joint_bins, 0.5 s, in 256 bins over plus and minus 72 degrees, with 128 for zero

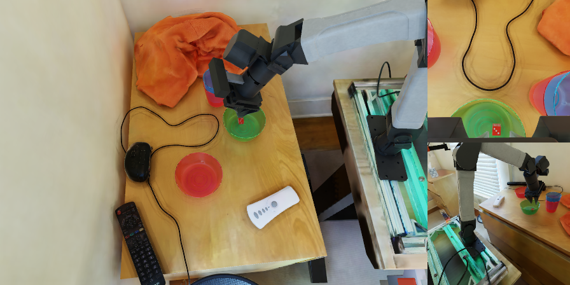R joints -10 107 77 -33 -9 -22, 406 -63 63, 46 7 -89, 23 -97 4, 28. Camera 456 365 694, 3 -46 -89, -100 -6 0

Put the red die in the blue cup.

128 137 128 128 128 128 95
